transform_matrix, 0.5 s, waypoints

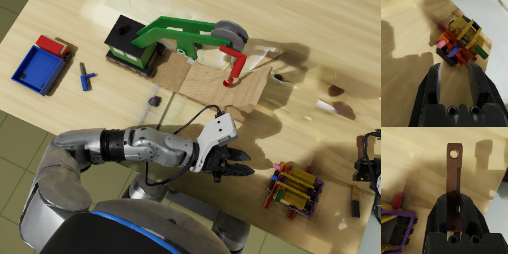R 317 -314 77, 38 13 -92, 35 -94 2, 15. L 209 -90 81, 28 -90 -34, -71 -43 56, 31. Camera 107 -5 712, 19 9 -98, 43 -90 0
right matrix: 0.857 0.352 0.375 0.317 0.330 -0.936 0.126 -0.314 0.395 0.016 -0.918 0.077; gripper: 0.015
left matrix: 0.652 -0.706 0.278 0.209 -0.083 -0.431 -0.898 -0.090 0.754 0.562 -0.340 0.081; gripper: 0.031

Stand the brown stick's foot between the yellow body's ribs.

right matrix: 0.768 0.423 0.482 0.301 0.354 -0.906 0.231 -0.261 0.534 -0.007 -0.845 0.141; gripper: 0.000
left matrix: 0.717 -0.575 0.395 0.223 0.169 -0.406 -0.898 -0.043 0.676 0.711 -0.194 0.092; gripper: 0.032
